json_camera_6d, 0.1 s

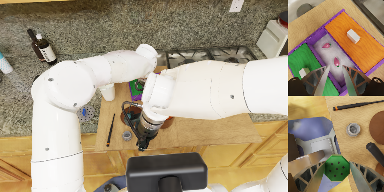R -3 165 645, -21 59 78, 23 -75 62, 43. L 17 -54 898, 10 25 96, 88 42 -20, 24. Camera 722, -3 -65 -76
{"right": {"position": [-0.003, 0.165, 0.645], "rotation": [-0.951, -0.308, -0.021, 0.228, -0.747, 0.624], "gripper": 0.043}, "left": {"position": [0.017, -0.054, 0.898], "rotation": [0.458, -0.870, 0.180, 0.883, 0.424, -0.200], "gripper": 0.024}}

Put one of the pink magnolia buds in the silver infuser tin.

{"right": {"position": [-0.003, 0.165, 0.645], "rotation": [-0.951, -0.308, -0.021, 0.229, -0.748, 0.623], "gripper": 0.000}, "left": {"position": [0.016, -0.046, 0.917], "rotation": [0.458, -0.869, 0.186, 0.884, 0.423, -0.199], "gripper": 0.023}}
